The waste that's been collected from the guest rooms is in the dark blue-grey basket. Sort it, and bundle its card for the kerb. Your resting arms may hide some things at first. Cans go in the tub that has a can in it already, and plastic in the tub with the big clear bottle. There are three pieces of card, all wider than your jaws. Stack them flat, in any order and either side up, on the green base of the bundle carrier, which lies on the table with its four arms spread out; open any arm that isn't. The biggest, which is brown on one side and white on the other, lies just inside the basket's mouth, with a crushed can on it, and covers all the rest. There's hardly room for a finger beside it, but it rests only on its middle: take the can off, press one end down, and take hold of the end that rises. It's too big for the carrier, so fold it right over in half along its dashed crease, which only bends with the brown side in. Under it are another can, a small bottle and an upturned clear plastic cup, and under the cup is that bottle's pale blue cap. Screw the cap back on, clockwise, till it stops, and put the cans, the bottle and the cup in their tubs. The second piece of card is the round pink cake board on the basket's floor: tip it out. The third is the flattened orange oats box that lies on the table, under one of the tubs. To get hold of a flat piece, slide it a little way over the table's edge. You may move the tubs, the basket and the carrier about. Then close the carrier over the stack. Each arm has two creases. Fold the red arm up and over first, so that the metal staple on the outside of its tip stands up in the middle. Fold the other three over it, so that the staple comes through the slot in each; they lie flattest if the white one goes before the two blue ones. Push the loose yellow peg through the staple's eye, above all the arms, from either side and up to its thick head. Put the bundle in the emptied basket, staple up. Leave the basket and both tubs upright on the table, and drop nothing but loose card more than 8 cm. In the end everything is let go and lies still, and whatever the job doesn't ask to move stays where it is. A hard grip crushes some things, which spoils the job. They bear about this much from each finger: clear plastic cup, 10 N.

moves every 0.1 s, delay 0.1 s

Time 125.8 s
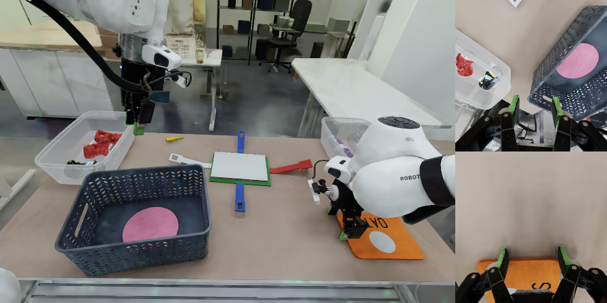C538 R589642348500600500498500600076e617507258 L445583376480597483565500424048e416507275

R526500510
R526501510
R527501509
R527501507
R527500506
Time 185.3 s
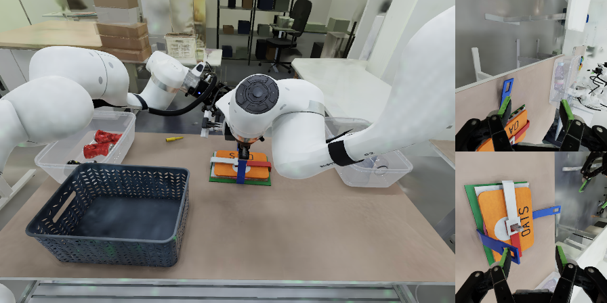C538 R519605399504575567504433574070e597507288 L513608461586550504550414502070e416557347

R500523518
R500524513
R499515505
R499511504
R499512503
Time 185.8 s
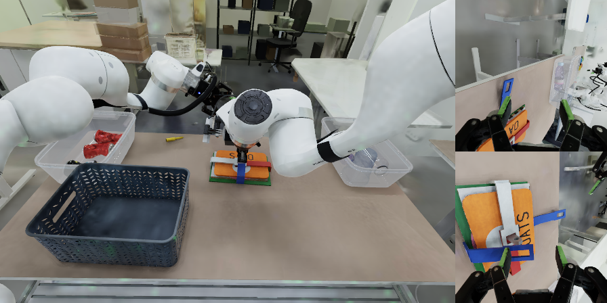C538 R519615407504575566504433575070e594510299 L513608461586550504550414502070e416557347

R500517503
R499512504
R499504502
R499504501
R499506501
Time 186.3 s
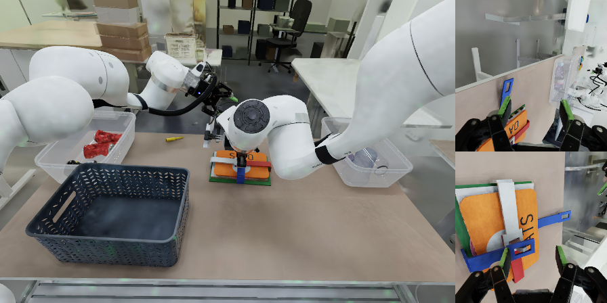C538 R519621408504575567504433574070e593512303 L513608461586550504550414502070e416557347

R499508501
R499507501
R499506501
R499505501
R499503501
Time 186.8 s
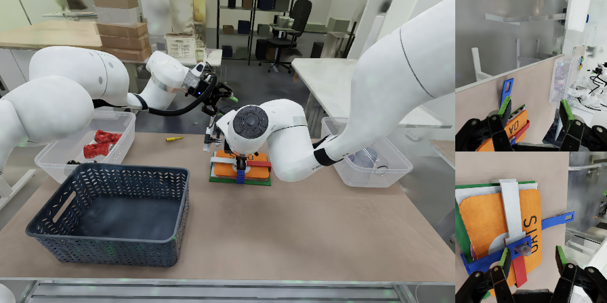C538 R519625409504575567504433574070e592512304 L513608461586550504550414502070e416557347

hold
hold
hold
R499489489 L499512499
R499478479 L498524499
R501480482 L498519499
